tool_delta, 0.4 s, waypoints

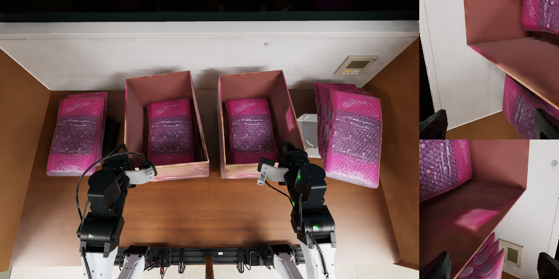R 236 708 206, -2 50 86, 2 -86 50, 62. L -254 693 193, -7 47 88, 7 88 -46, 62. Camera 1064, 0 94 33, 100 0 0

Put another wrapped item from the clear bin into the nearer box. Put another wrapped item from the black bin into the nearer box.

R430454457475498499501 L415548489525520510501
